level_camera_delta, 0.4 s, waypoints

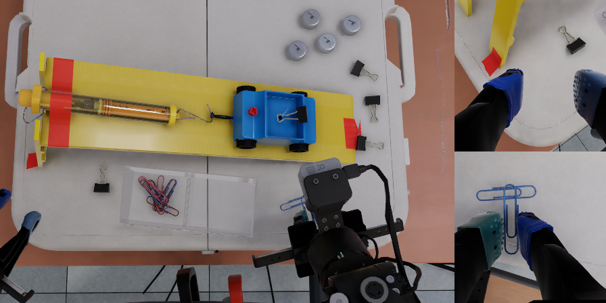R 89 601 12, -11 91 40, 97 1 24, 9. L -252 544 20, 42 68 61, 82 0 -57, 37. Camera 638, -2 99 16, 100 2 0

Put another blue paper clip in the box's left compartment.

R496458500497497499497 L500500500
